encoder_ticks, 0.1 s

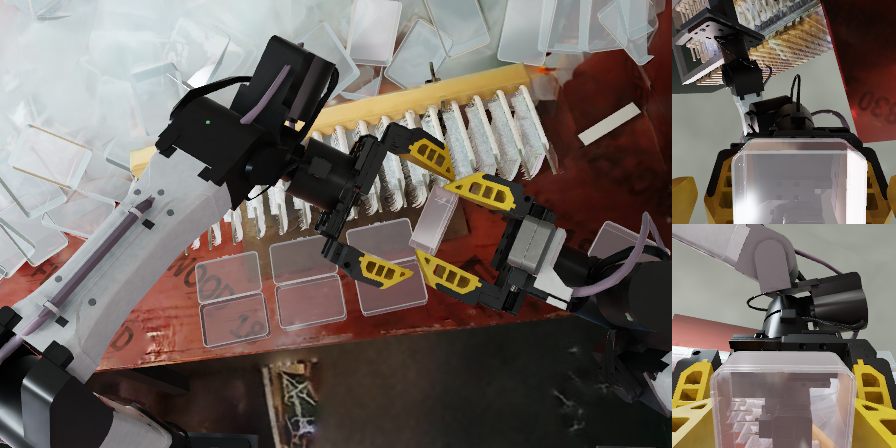R joints 40 73 23 69 -29 -7, 216 -19 296, 31 91 29, 88 -39 26, 58. L joints -31 94 83 -54 64 -102, 230 0 264, -29 -87 -41, 88 -41 26, 94. Camera -4 -4 933, 32 12 -94, 4 -99 -12
2507,2877,2306,2834,1716,1973,58,1699,3116,2994,1435,2771,890,94

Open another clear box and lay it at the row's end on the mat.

2508,2875,2307,2839,1726,1974,45,1699,3116,2994,1436,2771,890,94
